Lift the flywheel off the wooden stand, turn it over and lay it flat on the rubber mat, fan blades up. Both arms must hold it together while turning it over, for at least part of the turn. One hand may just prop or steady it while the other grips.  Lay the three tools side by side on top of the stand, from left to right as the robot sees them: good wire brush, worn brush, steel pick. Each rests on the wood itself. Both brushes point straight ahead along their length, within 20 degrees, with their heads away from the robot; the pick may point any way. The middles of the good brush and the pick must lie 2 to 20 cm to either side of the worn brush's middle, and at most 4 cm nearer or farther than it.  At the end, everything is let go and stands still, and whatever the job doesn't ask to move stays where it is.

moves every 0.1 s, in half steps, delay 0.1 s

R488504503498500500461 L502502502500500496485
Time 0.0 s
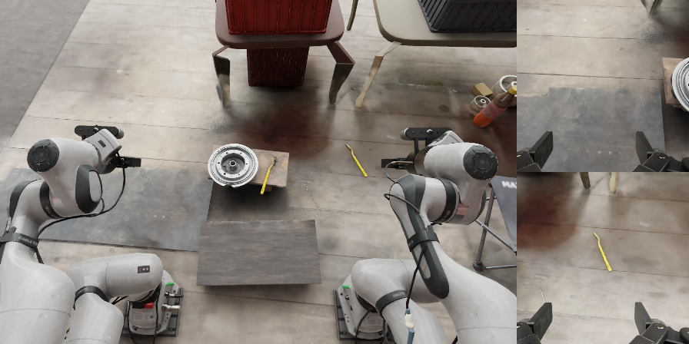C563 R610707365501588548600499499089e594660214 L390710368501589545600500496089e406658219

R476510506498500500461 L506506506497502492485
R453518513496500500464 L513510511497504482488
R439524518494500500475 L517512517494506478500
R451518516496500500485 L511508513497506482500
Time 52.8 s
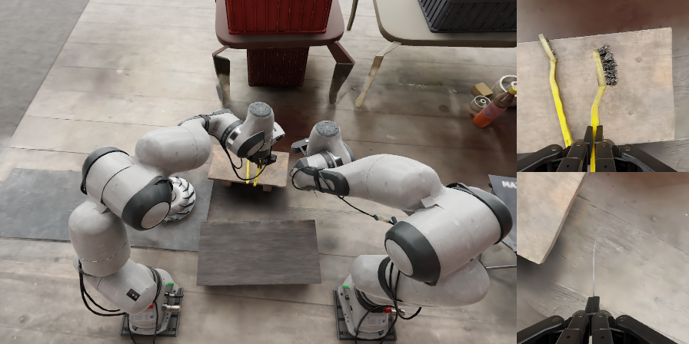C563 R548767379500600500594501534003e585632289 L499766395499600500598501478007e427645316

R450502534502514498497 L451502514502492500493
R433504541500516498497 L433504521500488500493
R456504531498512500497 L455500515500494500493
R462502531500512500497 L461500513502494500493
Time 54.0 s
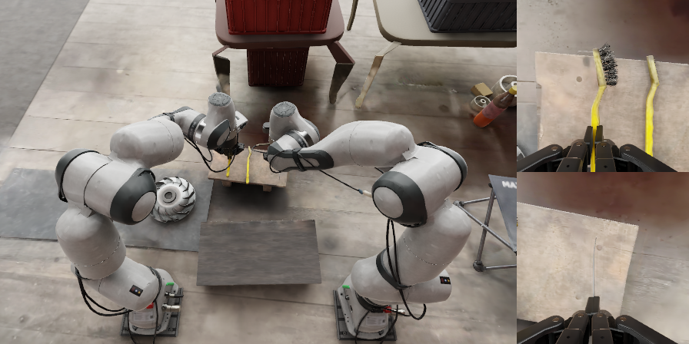C563 R518769398500600500600500505003e585643318 L467768407500600500600500496007e418642316

R470526522500508500497 L476526508
R481512515 L486514507500498500493
R491514511 L492514503
R496520504500504498497 L498518500
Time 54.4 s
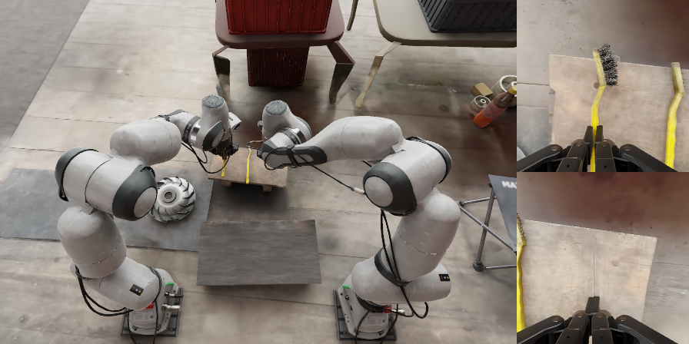C563 R512773401500600499600500500003e582647325 L462772408499600500600501498007e418642318

R494526504 L498524500
R492522507 L498520502
R495516508 L498512500
R496508506 L498506500
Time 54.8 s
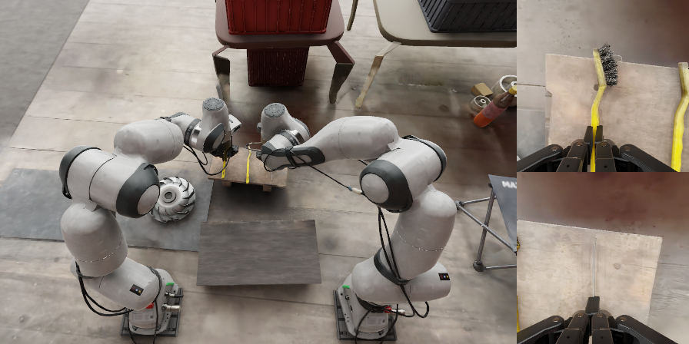C563 R512777402500600499600500499003e582649327 L462776408499600499600501498007e419644320

R496510504 L500508500
R498514502 L500512500
R498518502 L500516500
R496514502 L500510500
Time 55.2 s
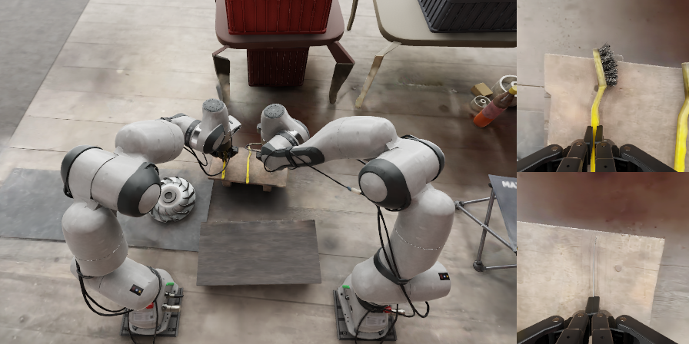C563 R512779402500600499600500499003e581650328 L462778408499600499600501498007e419644320

R498504504
hold
hold
hold
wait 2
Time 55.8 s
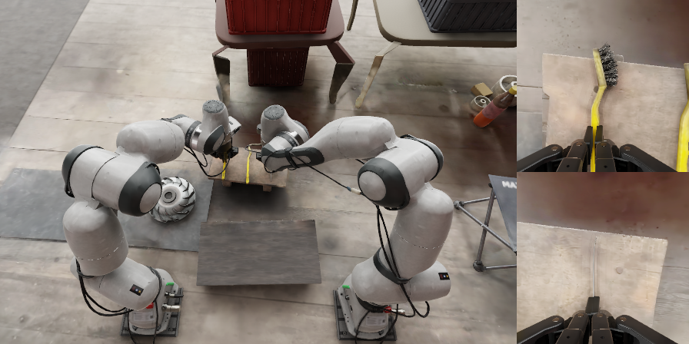C563 R512780402500600499600500499003e581651329 L462779408500600500600500498007e419644321

R498500500502500500540 L500500500500498500540
R498500500500500500540 L500500500500498500540
R500500500500500500540 L500500500500498500540
R502500500500500500540 L500500500500500500540
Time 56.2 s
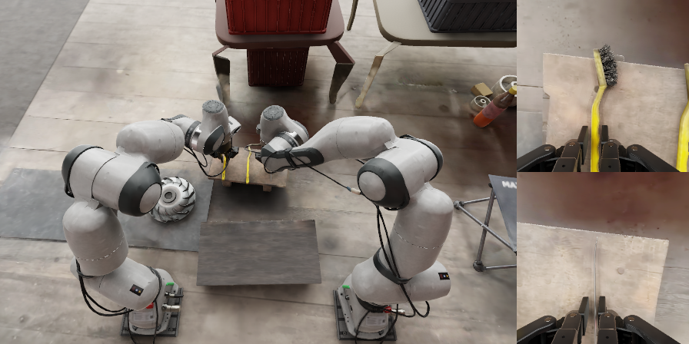C563 R511780402501600500600499499020e581651329 L462779408500600500600500499023e419644321

R500492500500500502540 L500492500500500500540
R498482500500500502540 L500482500500500500540
R502462496500500500540 L498462496500500500540
R505448492500500500535 L496448494500500500537
